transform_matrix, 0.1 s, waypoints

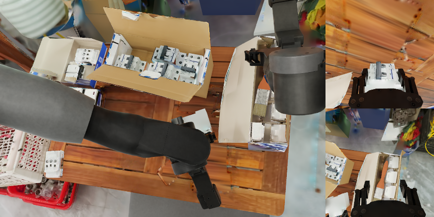R 427 -228 225, 57 5 -82, 8 -100 0, 61. L 283 -53 29, 23 8 -97, -32 95 0, 61. Camera 126 -187 839, 28 26 -92, 6 -97 -25
right matrix: 0.815 0.084 0.573 0.427 0.068 -0.996 0.049 -0.228 0.575 -0.001 -0.818 0.225; gripper: 0.061
left matrix: -0.919 -0.318 0.231 0.283 -0.308 0.948 0.080 -0.053 -0.244 0.002 -0.970 0.029; gripper: 0.061

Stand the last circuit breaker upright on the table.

right matrix: 0.821 0.074 0.566 0.427 0.059 -0.997 0.045 -0.227 0.567 -0.003 -0.823 0.225; gripper: 0.060
left matrix: -0.921 -0.312 0.234 0.283 -0.302 0.950 0.081 -0.053 -0.247 0.004 -0.969 0.028; gripper: 0.058
